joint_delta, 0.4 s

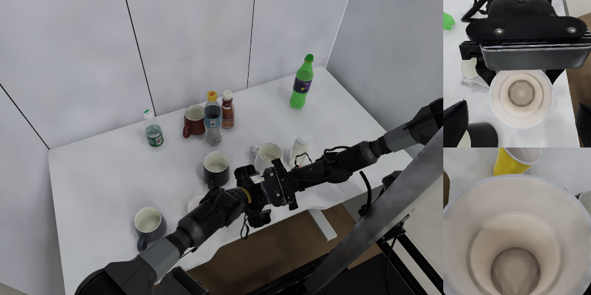R joints 63 87 -31 1 -9 -38, 170 10 125, 35 65 -67, 90 -3 44, 57. L joints -64 60 -36 1 27 41, 131 51 212, 30 -62 -72, -90 8 -44, 92. Camera -176 293 921, 54 -24 -81, -40 -92 0

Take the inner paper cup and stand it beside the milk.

R457431551494518566499 L547474531485508461501
